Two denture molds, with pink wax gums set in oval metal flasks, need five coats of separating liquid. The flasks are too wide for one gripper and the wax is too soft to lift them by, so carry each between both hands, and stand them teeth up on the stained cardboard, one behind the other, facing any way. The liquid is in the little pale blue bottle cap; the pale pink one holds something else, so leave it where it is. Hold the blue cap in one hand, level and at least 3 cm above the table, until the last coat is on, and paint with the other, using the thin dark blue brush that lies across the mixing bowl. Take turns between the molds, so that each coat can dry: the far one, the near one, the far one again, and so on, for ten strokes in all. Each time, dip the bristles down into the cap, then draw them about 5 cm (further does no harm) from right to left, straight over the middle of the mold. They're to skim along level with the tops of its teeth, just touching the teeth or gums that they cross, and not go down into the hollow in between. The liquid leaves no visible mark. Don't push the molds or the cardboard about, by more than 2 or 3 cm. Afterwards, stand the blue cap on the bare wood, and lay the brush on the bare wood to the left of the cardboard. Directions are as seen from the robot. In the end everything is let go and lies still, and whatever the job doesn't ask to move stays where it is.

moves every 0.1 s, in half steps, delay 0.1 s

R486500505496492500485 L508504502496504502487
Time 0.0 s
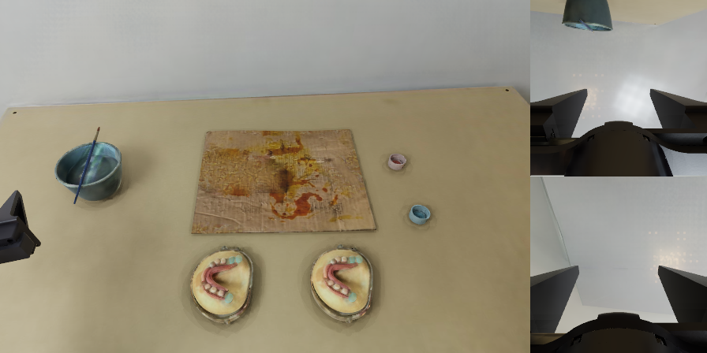C546 R609581335518498598402488518088 L409588325483508598402508482088

R471502511490486497485 L512506503492508506488
R435500523480468495474 L530516508481518513475
R406500533472456493481 L542522510473526517480
R382506536467446488487 L556528511467536518485
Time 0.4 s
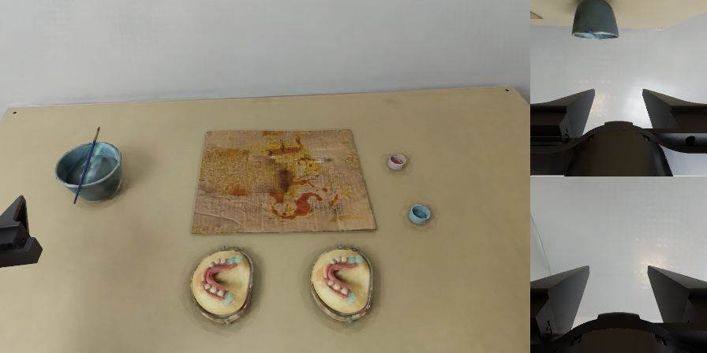C546 R599580337503504600400492503060 L413590326491514599400500491062

R370514535463442486495 L560532509463540520494
R364522529463442484500 L562534505463542518500
R361528523465442480500 L564534503465544518500
R361538511467444478500 L562534499469546518500
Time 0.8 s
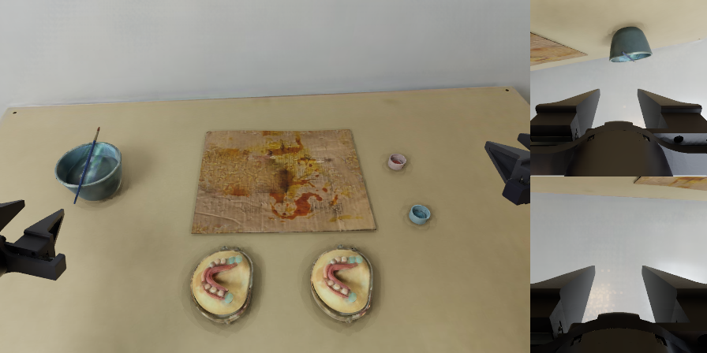C546 R573580343465525590407499465052 L426595327515536592403485522053

R362542503469446478500 L564534497469546516500
R364550491473448479500 L562534493469546516500
R367552483477450477500 L565532489471550517500
R371558471479452477500 L563532487473552513500
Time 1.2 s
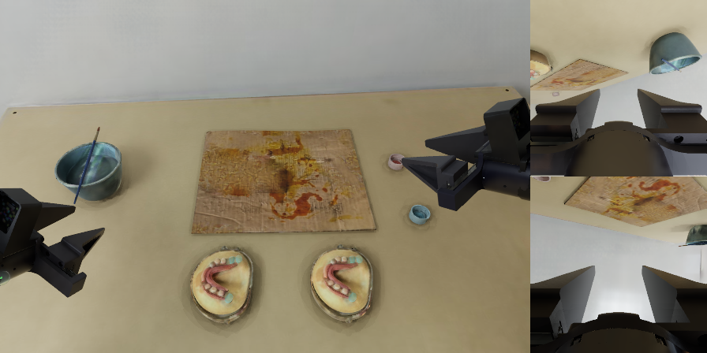C546 R545586341440544567426503432052 L439601326537555574420480556053

R374560461481452477500 L563532485473552511500
R382568450483454477500 L559532481475552511500
R387570442483456477500 L561532477476552509500
R393576432485456477500 L561532475476552505500
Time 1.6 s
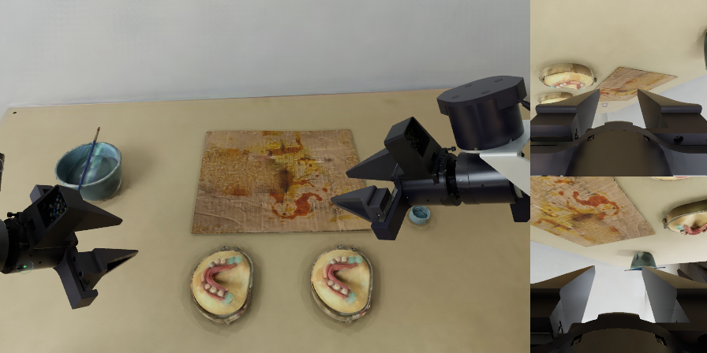C546 R521595332430559540453503412052 L452606322556568547449483584053

R400576427487458477500 L559532473478554505500
R414576427489462479500 L553530473478550503500
R425570430491464482500 L549528473480544501500
R451554449495476486500 L533522482484530501500
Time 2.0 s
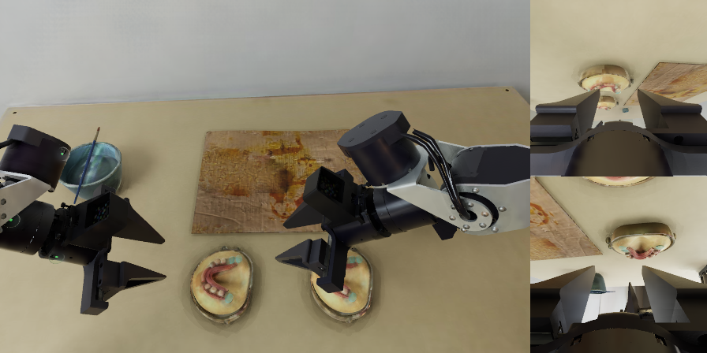C546 R502607318430569516480502402052 L464611316566574516484493598053

R470540466497486490500 L521516489488520501500
R489522485498494494500 L510508497494510500500
R496508496 L504504500
hold
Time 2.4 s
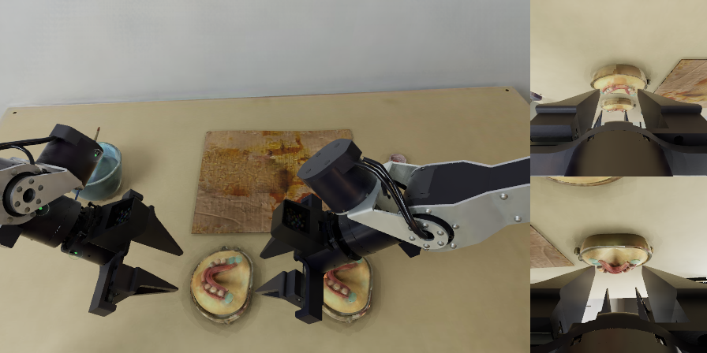C546 R496613312432573508489500401052 L468614313567575503497499600053

hold
R502504502
R502504502
R502504502
hold
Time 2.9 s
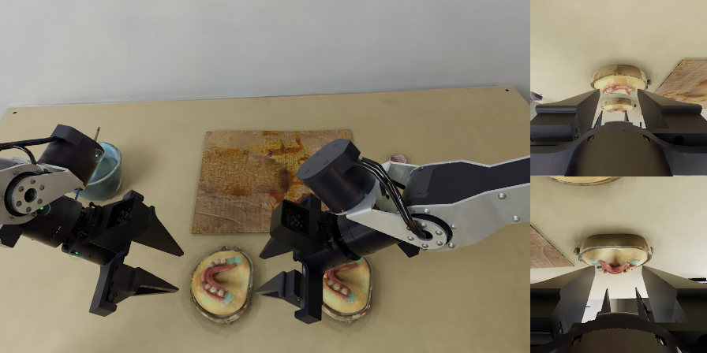C546 R496613312433573508489500401052 L468614313567574502497500600053

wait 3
R500506500 L500504500
R500512500 L500510500
R500514500 L502514498
R500516500 L502516498
R502520500 L500518498
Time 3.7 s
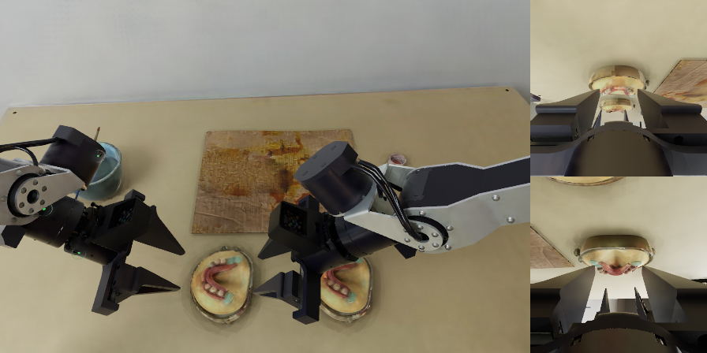C546 R495615312432573508489501401052 L468615314567574503497498600053

R502520500 L500518496
R502520498 L500518496
R502520498 L502520496
R504518500 L502518496
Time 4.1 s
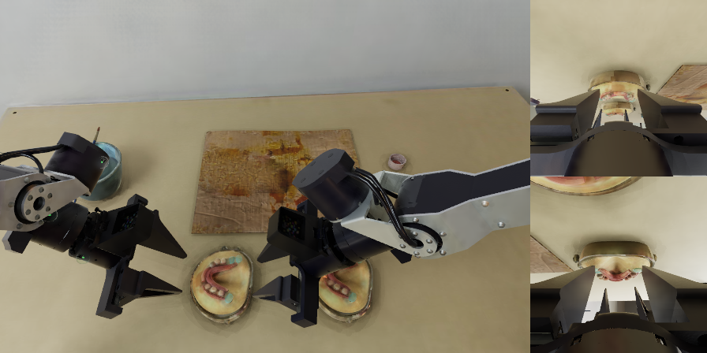C546 R495617312432573508489501401052 L469618314567574503497498600053

R502518500 L500518496
R502518498 L500518496
R502518498 L500518496
R502520498 L500518496
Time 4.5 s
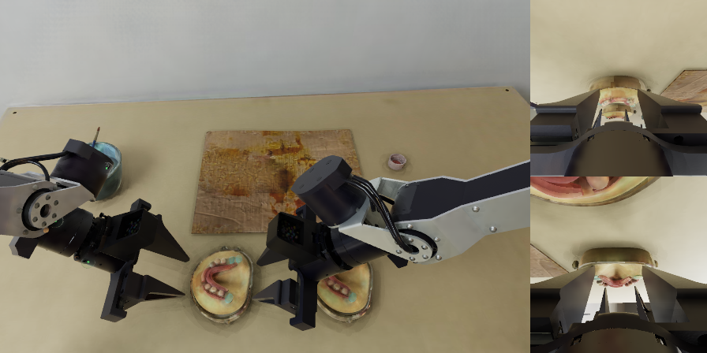C546 R495620312432573508489501401052 L469620314567574503498498600053

R502520498 L500518496
R502518498 L500518496
R504520498 L498520496
R502518498 L498520496
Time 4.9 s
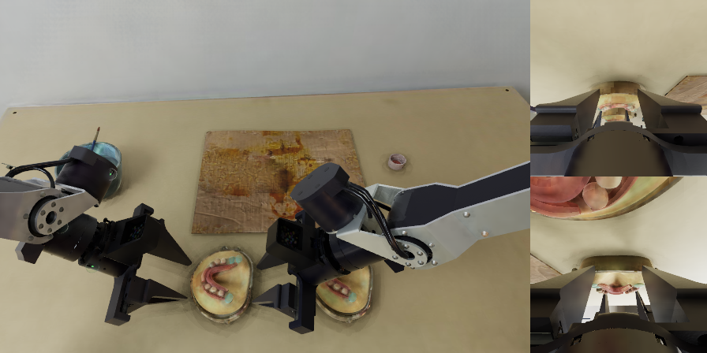C546 R495622312432573508489501401052 L469623314567574503498498600053

R504518498 L498518496
R504518498 L498518496
R504520498 L498518496
R504520498 L498518496
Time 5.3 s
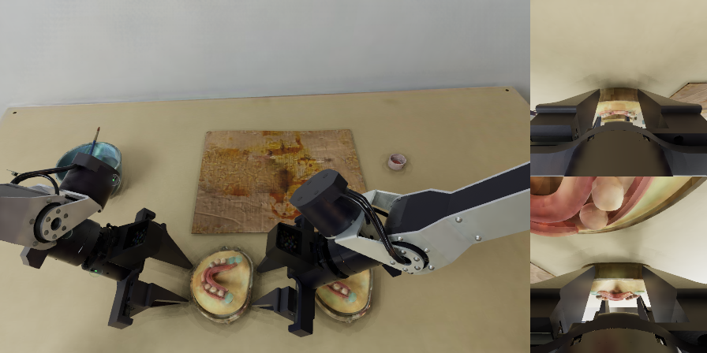C546 R494625313432573508489501401052 L469626314567574503498498600053

R504520498 L498518496
R502518498 L498518496
R500500500 L500500500500500500500
R500500500500500500500 L500500500500500500500
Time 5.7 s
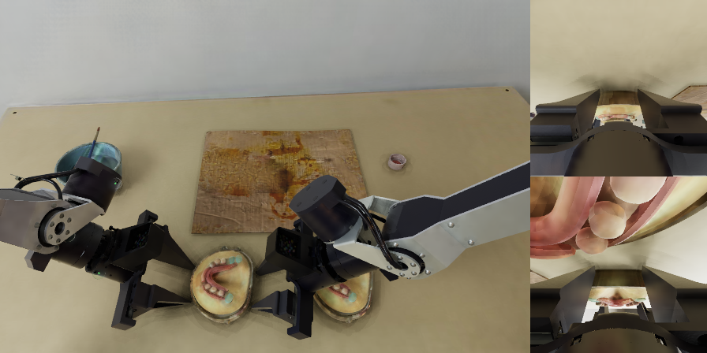C546 R494627313432573508489501401052 L470627315569573503498498600052

hold
hold
hold
L498502498
L498500496498498504500
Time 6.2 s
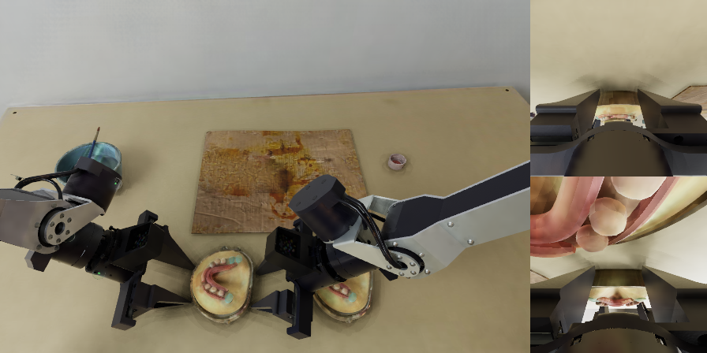C546 R494627313432573508489501401052 L470627315569573503498498600052

R498500498 L502500494496496504500
R494498498498500498500 L506500494496498504500
R486492497500498500500 L510496497
R478488499500498504500 L512494499500500500500
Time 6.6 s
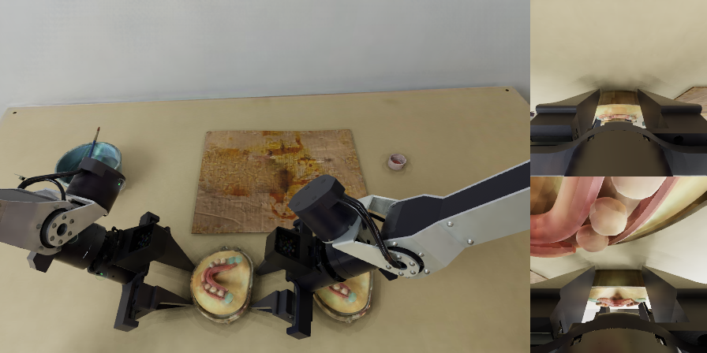C546 R494627313432573508489501401052 L471627314567574502497500600052

R474480501502498508500 L514492499502502498500
R470472500503496512500 L514490499502504494500
R466464500503496514500 L516488499502506492500
R460456502505496516500 L520484501504506492500
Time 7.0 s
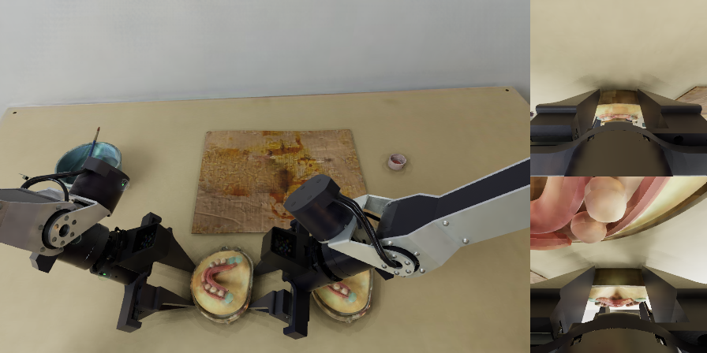C546 R493627313433573508490501401052 L471627314566575502496500600052

R460446504505496518500 L520474505505506490500
R458436508507494520500 L522466507505506490500
R459420518507494520500 L523450519507506490500
R460404530507494520500 L524438531507506488500
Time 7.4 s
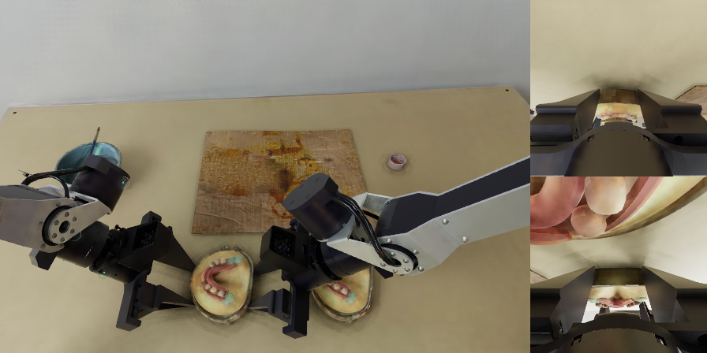C546 R493626313433574507490501401052 L471626314566575501496502600052

R463408560509496520500 L529442562509506488500
R466420580509496520500 L530454580509506488500
R467436596509494520500 L533468598509508488500
R467446602507494518500 L535480602505508490500
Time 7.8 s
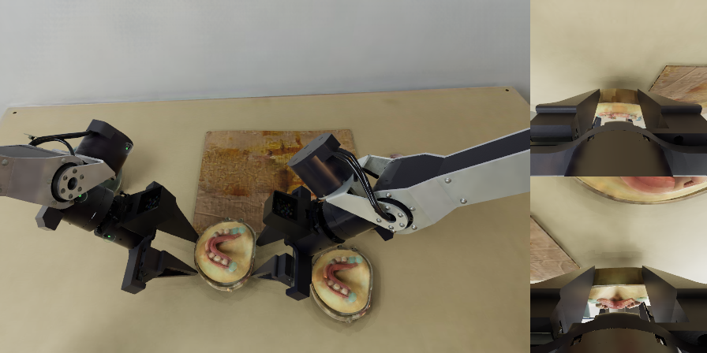C546 R494620324433574508490501400052 L473620325566575502497500600052

R469452605507494518500 L537484606503506490500
R467454602507494516500 L539486604503506490500
R467456604509492516500 L541484604503508488500
R465456604509492516500 L541484604503508488500
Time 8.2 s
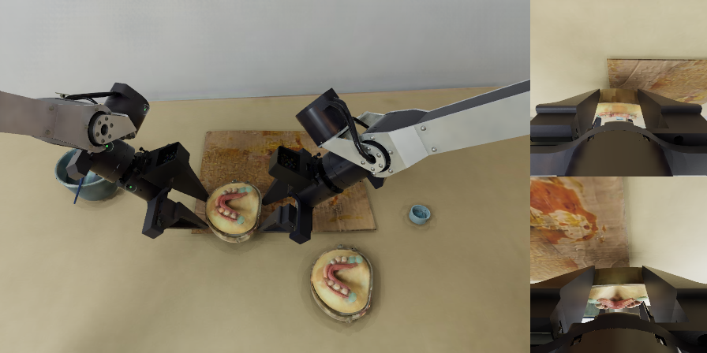C546 R496620344434574508490501401052 L475619345566575502497500600052

R463456602507492516500 L545484602503508488500
R463458598507490516500 L547484601503508490500
R461458598507490516500 L549484601503508490500
R459460596509490514500 L551484601505508488500
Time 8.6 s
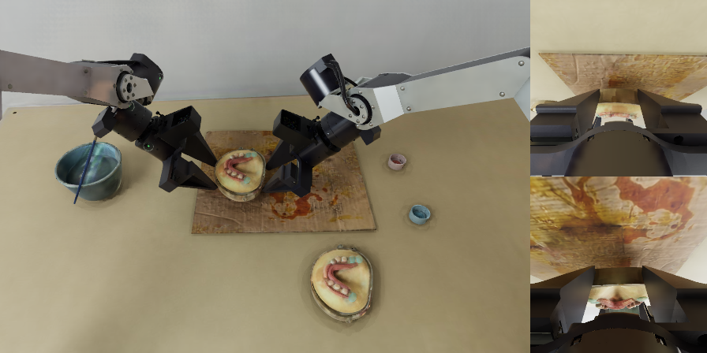C546 R498620364434574507490501401052 L476619365566575502497500600052

R456466584509490514500 L552490589505508488500
R454472570507490516500 L554496575503510488500
R454484542505490516500 L552506547503510488500
R453492520505488514500 L549514525503510488500
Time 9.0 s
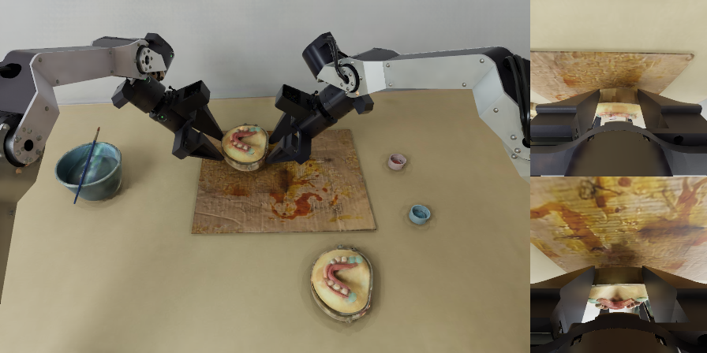C546 R500621382434575508489502401052 L478620383566575503497500600053

R452494498503488512500 L544514502501510490500
R454490490505488512500 L542508494500508492500
R455478488505490514500 L541496490502508492500
R457480486505490512500 L541492490502508492500
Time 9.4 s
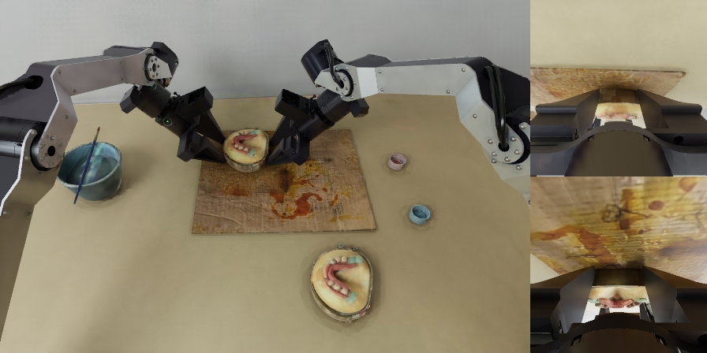C546 R500626385434575507489500401052 L478626386566575501496501600053

R457480486505490512500 L541492490502508492500
R457478486505490512500 L543490490504510492500
R457476486505490512500 L543490490504510492500
R457474486505490512500 L543488490504508492500
R457474486505490512500 L543488490504508492500
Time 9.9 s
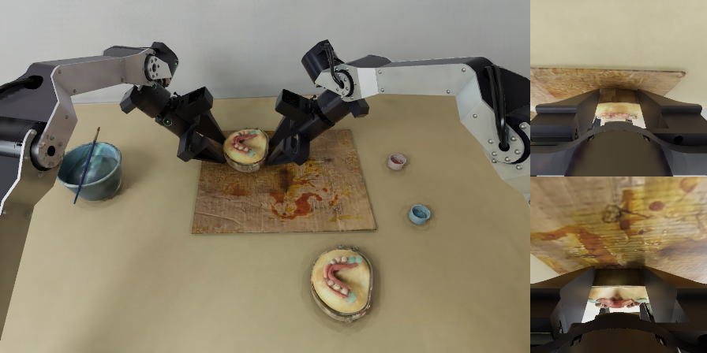C546 R500626385434575507489500401052 L478626386566575502496501600053

R457474486505490512500 L543488490502510492500
R457476486505490512500 L543488490502510492500
R457476486505490512500 L541488490502508492500
R457474486505490512500 L541488490504508492500
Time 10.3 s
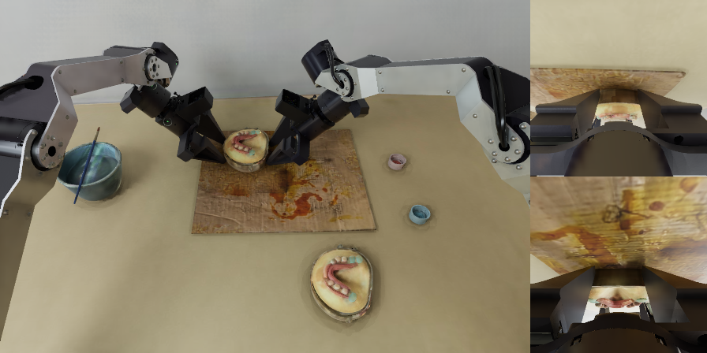C546 R500626385434575507489500401052 L478626386566575501496501600053

R457474486505490512500 L543488490504508492500
R457474486505490512500 L543488490504508492500
R457476486505490512500 L541488490502508492500
R457476486505490512500 L541488490502510492500
